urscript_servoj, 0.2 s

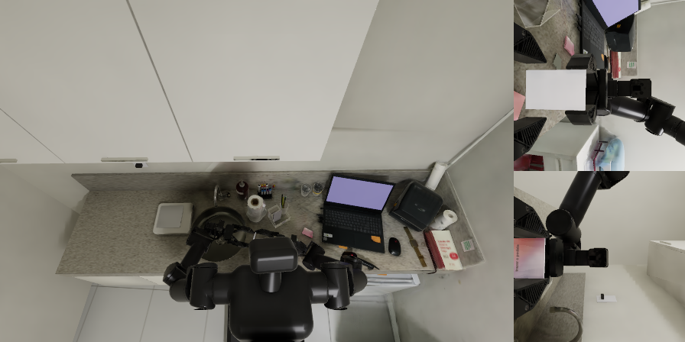R joints -21 -37 76 -78 -37 -50 27, 295 53 164, 21 97 15, 98 -21 0, 48. L joints -10 37 -31 -77 27 -23 -81, 299 72 116, -21 -96 -17, -98 21 0, 64. Camera -112 36 1460, 54 0 -84, -1 -100 -1
servoj([-0.3640, -0.6540, 1.3225, -1.3560, -0.6528, -0.8795, 0.4748]) # right
rq_move(136) # right
servoj([-0.1747, 0.6379, -0.5388, -1.3352, 0.4661, -0.4087, -1.4159]) # left
rq_move(96) # left

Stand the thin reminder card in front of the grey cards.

servoj([-0.3521, -0.6922, 1.3129, -1.3877, -0.6249, -0.8655, 0.4024]) # right
rq_move(173) # right
servoj([-0.1826, 0.6673, -0.5117, -1.3026, 0.5075, -0.4275, -1.4682]) # left
rq_move(93) # left
